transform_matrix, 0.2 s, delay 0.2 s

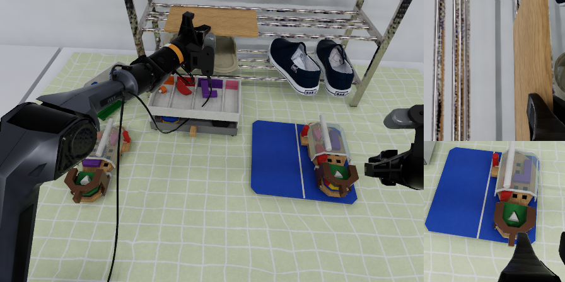R 271 -278 196, 65 5 -76, 8 -100 0, 29. L 639 57 224, 88 -48 -1, 0 1 -100, 6. Camera -20 18 579, 64 1 -77, 5 -100 2
right matrix: 0.759 0.082 0.646 0.271 0.064 -0.997 0.051 -0.278 0.648 0.003 -0.761 0.196; gripper: 0.029
left matrix: -0.480 0.000 0.877 0.639 -0.877 0.014 -0.480 0.057 -0.013 -1.000 -0.007 0.224; gripper: 0.006

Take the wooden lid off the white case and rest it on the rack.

right matrix: 0.758 0.082 0.647 0.271 0.064 -0.997 0.051 -0.278 0.649 0.003 -0.761 0.196; gripper: 0.030
left matrix: -0.465 -0.012 0.885 0.645 -0.885 0.013 -0.465 0.064 -0.006 -1.000 -0.017 0.213; gripper: 0.000
